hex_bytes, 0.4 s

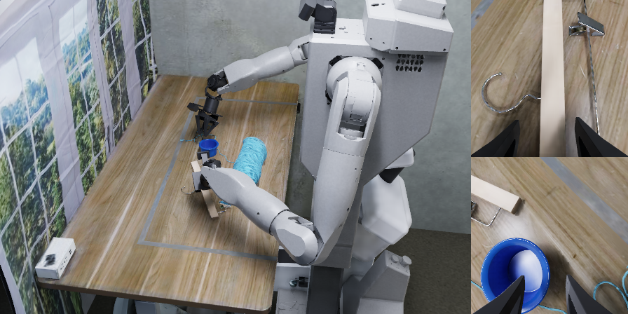R -134 1215 1955, -30 82 -48, -65 20 73, 36. L -115 1240 1633, -19 75 63, 96 1 27, 48. Camera 1294, 0 56 83, 100 0 0

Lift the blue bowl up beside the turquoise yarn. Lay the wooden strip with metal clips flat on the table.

77A7EB97D80580480299A7558209387F67FA7F8779
